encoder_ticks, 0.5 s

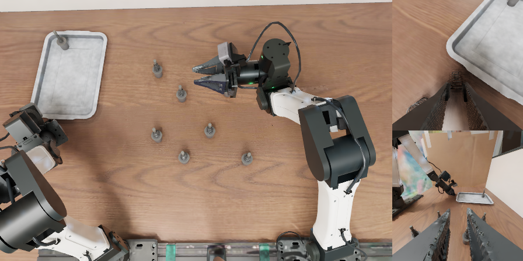R joints 17 125 70 57 -77 2, 409 38 189, -5 100 0, 100 5 1, 31. L joints 35 103 41 14 2 2, 336 479 21, 57 35 -75, 52 -85 0, 18. Camera 24 24 895, 33 3 -94, -1 -100 -3
2237,3471,2849,2691,1172,2065,31,2443,3225,2513,2207,2075,2075,18

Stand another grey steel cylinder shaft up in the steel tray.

2237,3471,2848,2690,1172,2065,31,2445,3221,2515,2201,2081,2075,31
